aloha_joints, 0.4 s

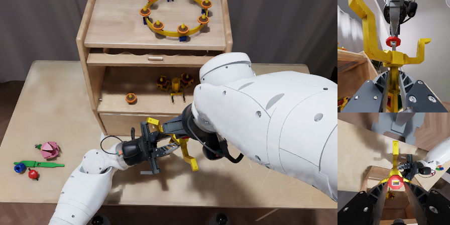R joints 80 -84 -75 -122 -3 -33 1, 378 -88 312, 26 16 -95, -27 96 8, 37. L joints 76 -80 -66 -70 -31 -38 -68, 402 -78 222, 10 -91 41, -93 -24 -29, 18. Camera 94 -45 861, 52 -1 -85, -1 -100 0
[1.327, -1.396, -1.152, -1.222, -0.539, -0.665, -1.180, 0.20, 1.395, -1.463, -1.310, -2.123, -0.060, -0.573, 0.018, 0.43]

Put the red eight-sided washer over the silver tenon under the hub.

[1.327, -1.396, -1.152, -1.222, -0.539, -0.665, -1.180, 0.00, 1.384, -1.463, -1.309, -2.128, -0.071, -0.561, 0.014, 0.00]
